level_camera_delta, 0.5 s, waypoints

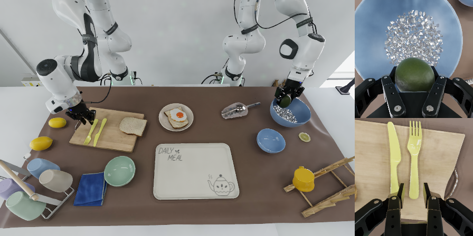R -444 710 485, 0 100 0, -100 0 4, 34. L 605 703 625, 1 97 -23, -99 -1 -11, 65. Camera 795, 1 81 59, 100 -1 0

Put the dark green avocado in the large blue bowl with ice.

R499501501501501499501 L513499494501500498460
